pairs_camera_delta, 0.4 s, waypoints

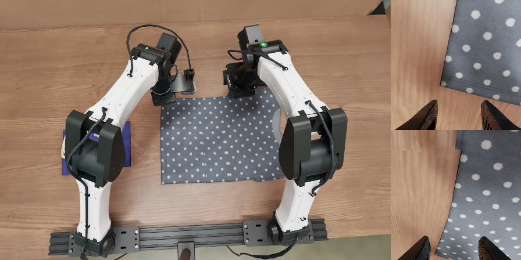R 105 -128 817, -31 18 93, 25 96 -10, 39. L -96 -105 830, 3 22 97, 21 95 -22, 39. Camera 828, 0 -30 -95

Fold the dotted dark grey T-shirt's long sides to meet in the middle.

R: position x=+10 y=+2 z=+24 rotation rx=-5.3 ry=-0.9 rz=+8.7 grip=+1 | L: position x=+10 y=-13 z=+14 rotation rx=+1.9 ry=-1.4 rz=+7.6 grip=+1
